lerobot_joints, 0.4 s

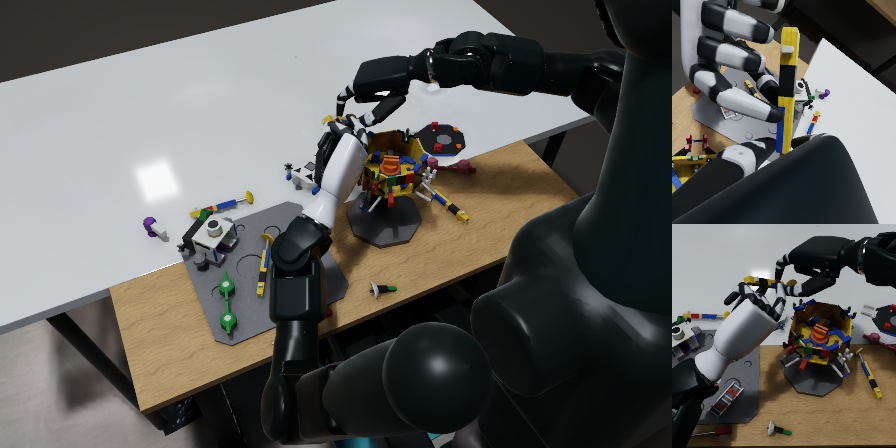R joints -77 -34 59 3 -6 13 29, 507 44 272, 1 75 -66, 84 36 42, 11, tips -32 66 212, -23 95 206, -28 67 143, -46 80 131, -69 89 130. L joints -26 18 -18 -4 140 7 40, 492 54 293, 89 -44 12, -41 -68 61, 25, tips 7 70 218, 2 116 214, 16 73 153, 34 84 140, 58 94 142. Camera -140 383 901, 56 -28 -78, -45 -89 0
{"right_j1.pos": -76.9, "right_j2.pos": -34.3, "right_j3.pos": 59.2, "right_j4.pos": 3.2, "right_j5.pos": -6.3, "right_j6.pos": 12.5, "right_j7.pos": 28.5, "right_grip.pos": 12, "right_thumb_x.pos": -32.2, "right_thumb_y.pos": 65.9, "right_thumb_z.pos": 212.4, "right_index_x.pos": -22.8, "right_index_y.pos": 95.4, "right_index_z.pos": 205.6, "right_middle_x.pos": -27.9, "right_middle_y.pos": 66.7, "right_middle_z.pos": 143.0, "right_ring_x.pos": -45.8, "right_ring_y.pos": 80.1, "right_ring_z.pos": 131.0, "right_little_x.pos": -69.2, "right_little_y.pos": 89.4, "right_little_z.pos": 129.7, "left_j1.pos": -26.0, "left_j2.pos": 17.7, "left_j3.pos": -17.5, "left_j4.pos": -3.7, "left_j5.pos": 140.0, "left_j6.pos": 6.6, "left_j7.pos": 40.2, "left_grip.pos": 27, "left_thumb_x.pos": 7.4, "left_thumb_y.pos": 70.3, "left_thumb_z.pos": 218.1, "left_index_x.pos": 1.6, "left_index_y.pos": 116.2, "left_index_z.pos": 213.6, "left_middle_x.pos": 15.7, "left_middle_y.pos": 73.3, "left_middle_z.pos": 152.6, "left_ring_x.pos": 34.2, "left_ring_y.pos": 84.0, "left_ring_z.pos": 140.3, "left_little_x.pos": 58.2, "left_little_y.pos": 94.3, "left_little_z.pos": 142.2}

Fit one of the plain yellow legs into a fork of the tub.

{"right_j1.pos": -76.9, "right_j2.pos": -34.4, "right_j3.pos": 59.1, "right_j4.pos": 3.0, "right_j5.pos": -6.0, "right_j6.pos": 12.3, "right_j7.pos": 28.6, "right_grip.pos": 0, "right_thumb_x.pos": -32.1, "right_thumb_y.pos": 65.6, "right_thumb_z.pos": 212.5, "right_index_x.pos": -22.7, "right_index_y.pos": 95.5, "right_index_z.pos": 205.7, "right_middle_x.pos": -27.9, "right_middle_y.pos": 66.7, "right_middle_z.pos": 143.0, "right_ring_x.pos": -45.7, "right_ring_y.pos": 80.1, "right_ring_z.pos": 131.0, "right_little_x.pos": -69.1, "right_little_y.pos": 89.4, "right_little_z.pos": 129.7, "left_j1.pos": -22.5, "left_j2.pos": 19.1, "left_j3.pos": -17.4, "left_j4.pos": -8.6, "left_j5.pos": 139.7, "left_j6.pos": 5.3, "left_j7.pos": 39.0, "left_grip.pos": 34, "left_thumb_x.pos": 7.4, "left_thumb_y.pos": 70.3, "left_thumb_z.pos": 218.1, "left_index_x.pos": 1.7, "left_index_y.pos": 115.6, "left_index_z.pos": 213.5, "left_middle_x.pos": 15.7, "left_middle_y.pos": 73.3, "left_middle_z.pos": 152.6, "left_ring_x.pos": 34.2, "left_ring_y.pos": 84.0, "left_ring_z.pos": 140.3, "left_little_x.pos": 58.2, "left_little_y.pos": 94.3, "left_little_z.pos": 142.2}
